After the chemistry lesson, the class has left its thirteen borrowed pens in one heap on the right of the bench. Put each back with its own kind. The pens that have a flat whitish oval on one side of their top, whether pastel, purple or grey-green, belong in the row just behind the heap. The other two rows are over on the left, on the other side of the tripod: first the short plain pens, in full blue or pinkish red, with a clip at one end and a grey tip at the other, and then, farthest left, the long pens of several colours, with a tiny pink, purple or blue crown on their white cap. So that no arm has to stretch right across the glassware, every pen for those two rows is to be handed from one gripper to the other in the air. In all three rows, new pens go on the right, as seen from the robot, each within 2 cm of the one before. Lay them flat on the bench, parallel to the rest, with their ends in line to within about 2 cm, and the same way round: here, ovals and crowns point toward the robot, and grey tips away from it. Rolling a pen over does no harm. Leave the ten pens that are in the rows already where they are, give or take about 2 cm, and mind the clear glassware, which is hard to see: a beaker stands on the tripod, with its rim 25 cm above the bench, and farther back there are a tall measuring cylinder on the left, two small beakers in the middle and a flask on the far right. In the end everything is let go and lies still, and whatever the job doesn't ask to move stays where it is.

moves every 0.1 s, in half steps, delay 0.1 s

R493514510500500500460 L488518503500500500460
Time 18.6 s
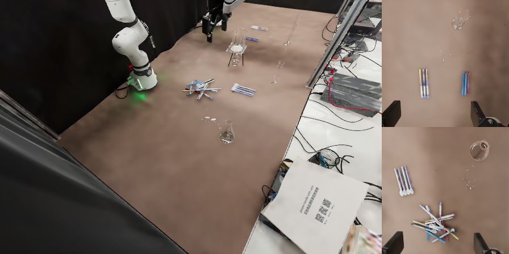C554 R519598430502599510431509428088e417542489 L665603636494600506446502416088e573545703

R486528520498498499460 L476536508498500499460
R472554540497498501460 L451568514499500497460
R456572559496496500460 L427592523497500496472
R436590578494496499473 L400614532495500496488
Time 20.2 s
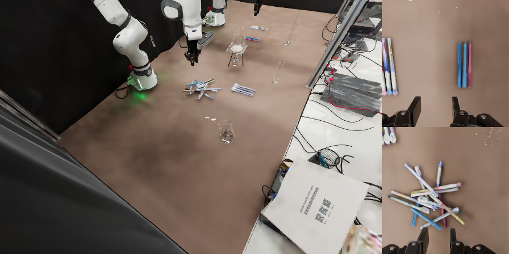C554 R490657471497600503439501421030e387542507 L621671651498600503444501417043e548540717

R460538536492500494500 L478500505495498496500
R477516520494502495500 L487488500495498496500
R486500511496502494500 L490484497495498496500
R494492504496502494500 L490484497
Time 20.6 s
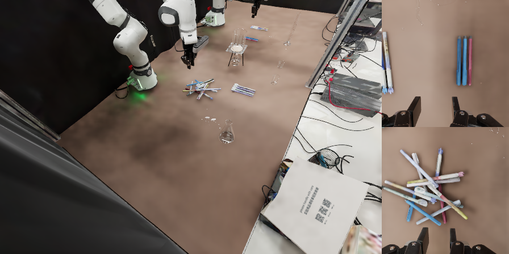C554 R486663476497600501440499420030e384543508 L619672651499600502445501417043e546541718

R495488502496502494500 L489486499
R495488502496502494500 L489488499
R495488502496502494500 L493492501
R494490504497502496500 L495496502
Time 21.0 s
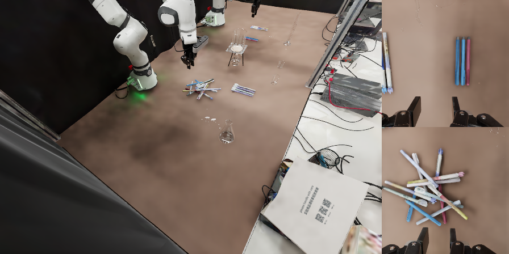C554 R486662476498600501440500420030e382543508 L618671651500600501445501416043e545541719

R494494504
R495496502
L503504499
L504504497
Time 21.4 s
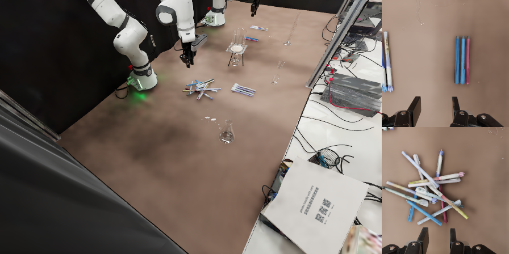C554 R485661476500600500440500420030e380544509 L618670652500600500445501416043e543541721

R502502496 L504502497
R502502496 L504504497
L504504497
L504504497
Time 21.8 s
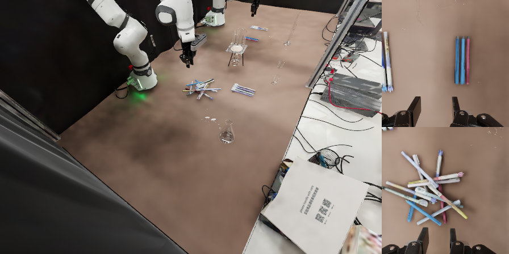C554 R485661476500600499440500420030e379544509 L617671651500600500445501416043e543541721

L504502497
L504504497
L504502497
L504502497
L504502497
L504502497
L504502497
hold
R504498500
R504498500
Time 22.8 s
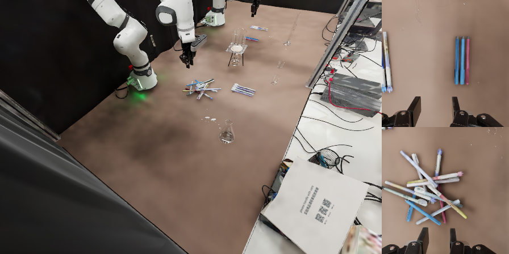C554 R485662476499600500440499420030e380544509 L618671651500600501445500416043e544541720

hold
hold
hold
hold
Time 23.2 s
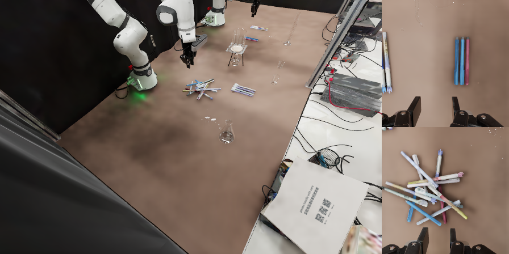C554 R485661476499600500440499420030e381544509 L618671651500600501445500416043e544541720

hold
R512514499498490499500
R527528500498478499500
R555556497501458498500
R581582497501440498500
R605608495503424499500
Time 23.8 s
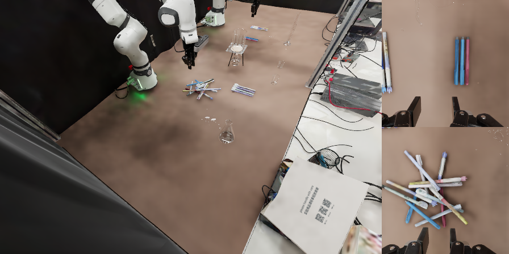C554 R490666476500600498452499412030e389542505 L618671651500600501445500416043e544541720

R619624493502414501500
R622634492503410504500
R622638490501412503500
R599632492501430503500
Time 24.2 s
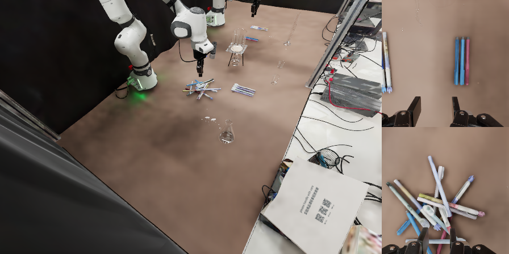C554 R505683475500600499493499400030e414542497 L618671651500600501445500416043e544541720

R579626493500446500500
R549598495501466498500
R530572497499480497500
R516536499500488496500
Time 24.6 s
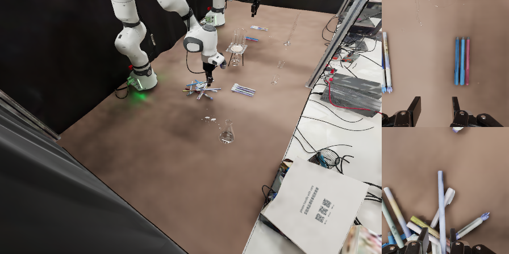C554 R513701474498600500514500401030e435547491 L618671651500600501445500416043e544541720

R511510501498492495500
R508496502499494493500
R506490501499496493500
R504490500500496496500
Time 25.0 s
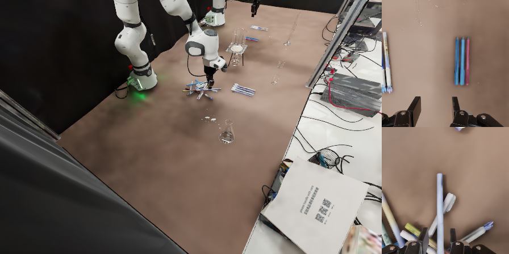C554 R514703474498600500515500401030e440550490 L618671651500600501445500416043e544541720

R504490502500496496500
R502492501
R499492502
R496492503
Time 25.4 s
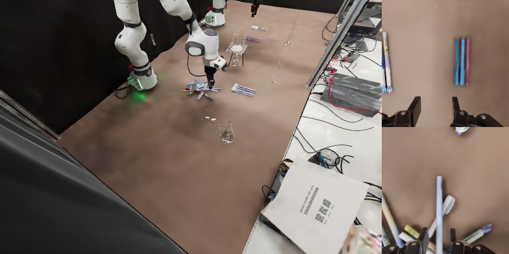C554 R515703474499600499517500401030e440550490 L618671651500600501445500416043e544541720

R494494504
R494494504
R494494504
R492496503
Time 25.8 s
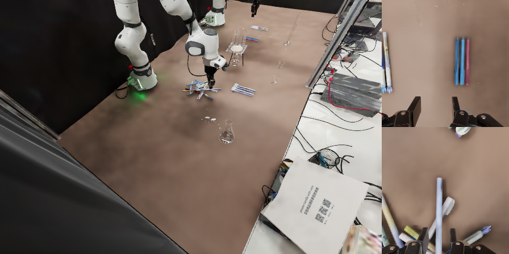C554 R516702474500600499517499401030e439549490 L618671651500600501445500416043e544541720

R492498503
R495498502
hold
hold
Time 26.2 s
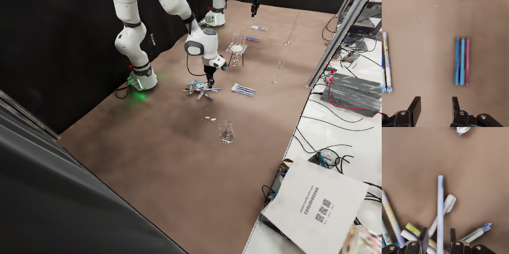C554 R515702474500600500517500401030e438549491 L618671651500600501445500416043e544541720

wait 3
R502512501
R503524499
R503532499
R503540499
R505544498
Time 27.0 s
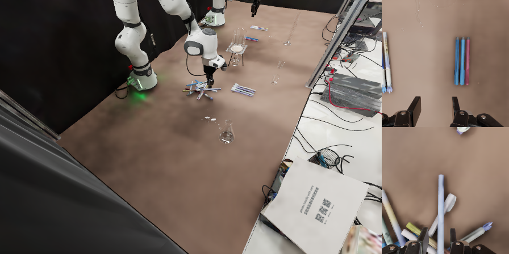C554 R514703475500600500517500401030e439549490 L618671651500600500445500416043e544541720

R507544499
R507540499
R510536498
R510530498
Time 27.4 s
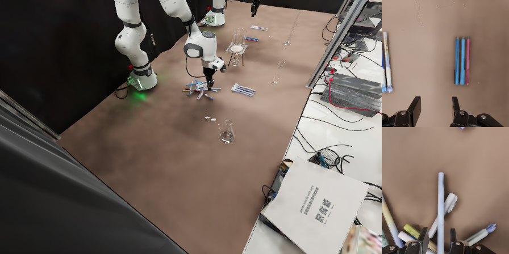C554 R513706475500600500516500401030e441550490 L618671651500600500445500416043e544541720

R512528499
R512526497
R512524497
R512524497
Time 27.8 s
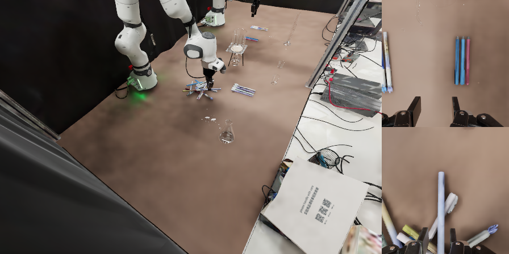C554 R513707475500600500516500401030e442551490 L618671651500600500445500416043e544541720

R512522497
R512522497
R512520497
R512514497
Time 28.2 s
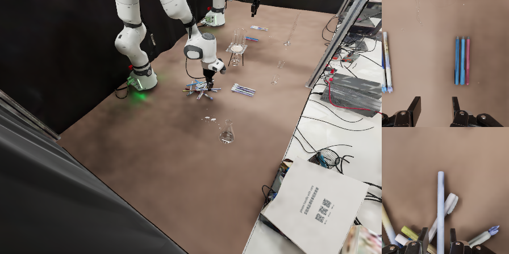C554 R514709475500600500516500401030e443552489 L618671651500600500445500416043e544541720

R510508498
R507502499500500500470
R503498499500500500470
R499494502500500500470
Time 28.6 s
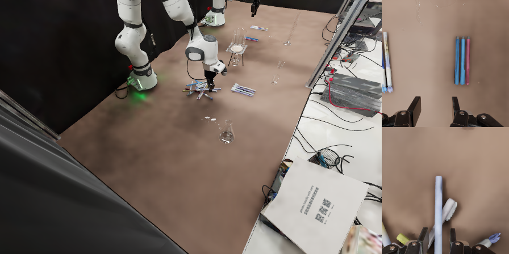C554 R515710474500600500516500401014e445553489 L618671651500600501445500416043e544541720

R497494501500500500486
R495496502500500500490
R495496502500500500490
R495496502500500500490
R495496502
R495496502
R495496502
R495496502
R495482502
R495468502
R495448502
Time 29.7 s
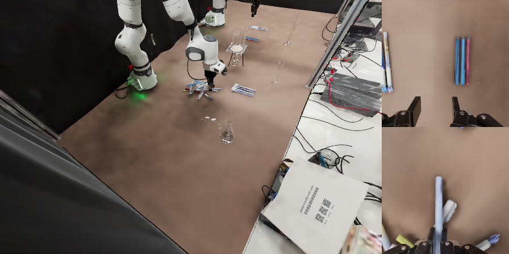C554 R516710474500600500516500401009e444552489 L618671651500600501445500416043e544541720

R491432505
R480408519
R470390535500504500490
R450382563500508500490
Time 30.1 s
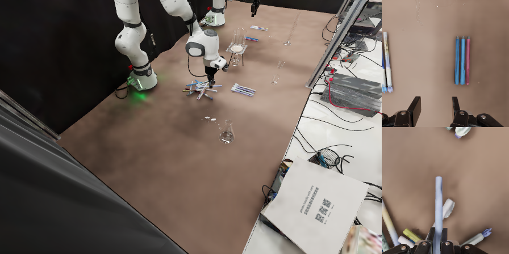C554 R516700475500600500517500401009e436548492 L618671651500600501445500416043e544541720

R436380587500514500490
R424382603500518500490
R419386610500520500490
R418388607501520498490
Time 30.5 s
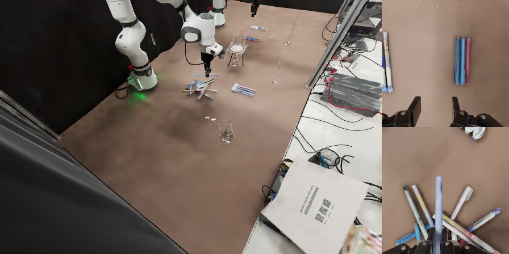C554 R508684488499600500512500401009e418542498 L618671651500600501445500416043e544541720

R420390603499520497490
R428400590499520497490
R435412580499518497490
R452432559499516497490
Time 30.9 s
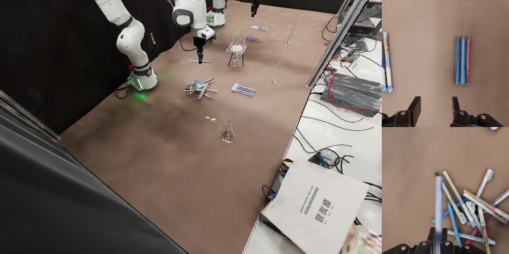C554 R498669503499600499505499400009e397541503 L618671651500600501445500416043e544541720

R464450543501514498490
R477470525501510498490
R488484512502508501490
R493492505502508501490
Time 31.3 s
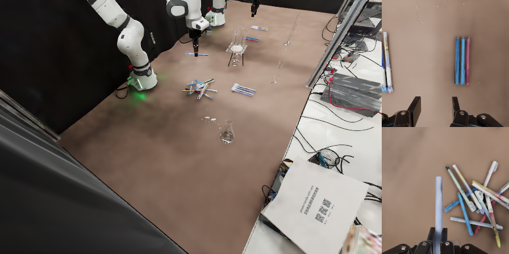C554 R494663508500600499503499400009e387542504 L618671651500600501445500416043e544541720

R496496505502508501490
R497496505500508500490
R497496505500506500490
R497494505
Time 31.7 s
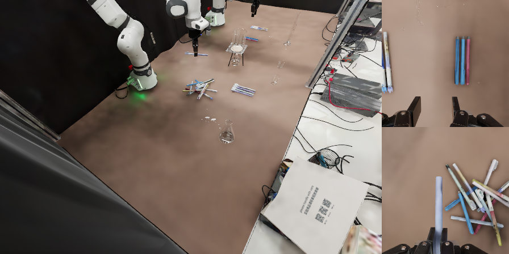C554 R494664508500600499501499400009e387542504 L618671651500600501445501416043e544541720

R498494504
R499494502
R500494500
hold
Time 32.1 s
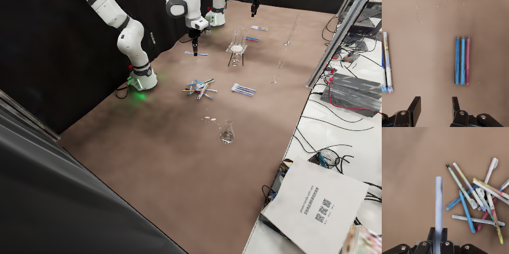C554 R494663509500600499500499400009e386542504 L618671651500600501445501416043e544541720

hold
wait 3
R517508488500504500490
R533514478499506497490
R563528457499514497490
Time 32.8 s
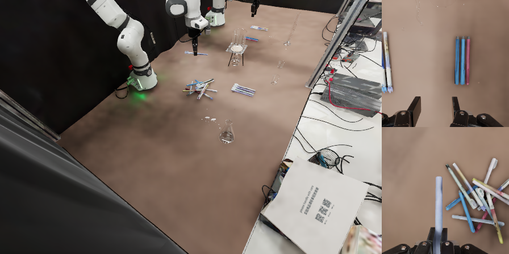C554 R494663508500600499498499400009e387542505 L618671651500600501445501416043e544541720

R593542440498518495490
R623558424495522496490
R644572412495524496490
R658580407496524498490
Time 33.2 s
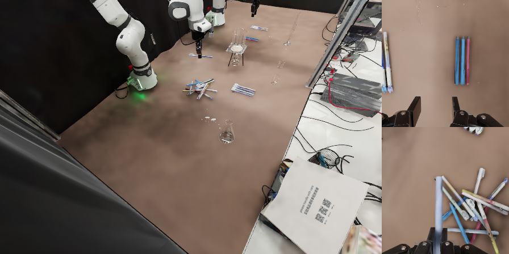C554 R505665499506600498487499401009e397541504 L618671651500600501445501416043e544541720

R663586405496524498490
R664588403497526496490
R662588402497526496490
R660588401496526494490
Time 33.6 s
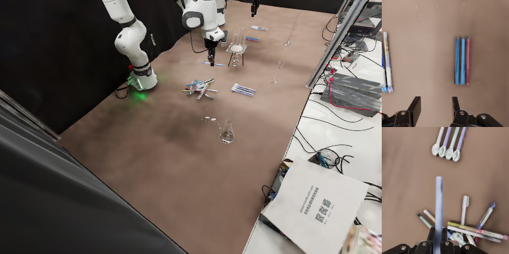C554 R525674486508600496473499404009e420543498 L618671651500600501445501416043e544541720

R658586401496524494490
R658588401496524494490
R657588400496524494490
R650598403496524494490
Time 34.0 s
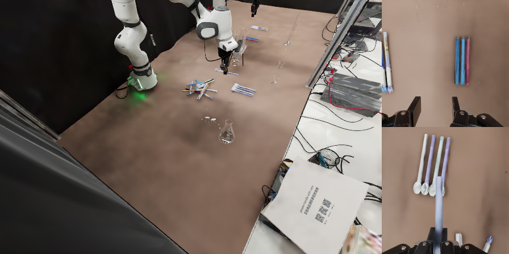C554 R545681473512599495459500409009e439550491 L618671651500600501445501416043e544541720

R642608408495522493490
R612622427494516495490
R587634444495510497490
R557622465494504499490
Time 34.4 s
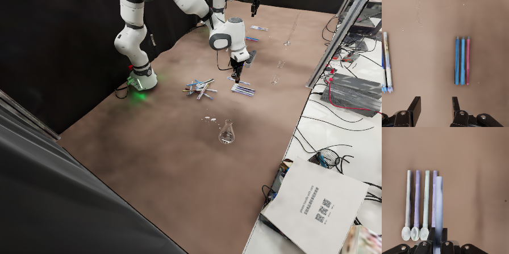C554 R561692463514599494449502414009e454560486 L618671651500600501445500416043e544541720

R537606478
R524576483494498499490
R518552486494496499490
R513536486494496499490
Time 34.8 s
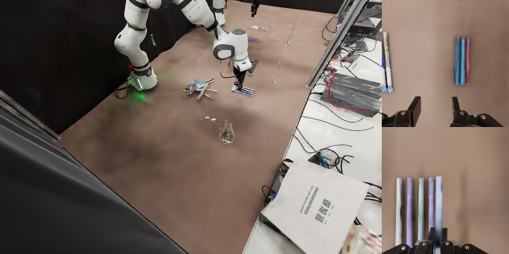C554 R564702462514599494448502415009e461566483 L618671651500600501445500416043e544541720

R511530485494496499490
R509532486493496501490
R506534487493496501490
R507532490495498502490
